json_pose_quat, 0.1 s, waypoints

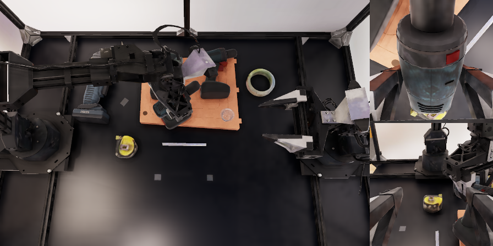R 2 -181 308, 0 100 3, 100 0 -2, 60. L 94 36 165, 0 0 -100, -83 -56 0, 52. Camera -147 -15 819, 27 2 -96, 2 -100 -1
{"right": {"position": [0.002, -0.181, 0.308], "rotation": [0.512, -0.497, -0.489, -0.501], "gripper": 0.060}, "left": {"position": [0.094, 0.036, 0.165], "rotation": [0.001, -0.882, 0.471, 0.002], "gripper": 0.052}}

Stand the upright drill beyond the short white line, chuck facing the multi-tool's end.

{"right": {"position": [0.002, -0.181, 0.309], "rotation": [0.513, -0.497, -0.489, -0.502]}, "left": {"position": [0.092, 0.035, 0.200], "rotation": [0.002, -0.882, 0.472, 0.003], "gripper": 0.011}}
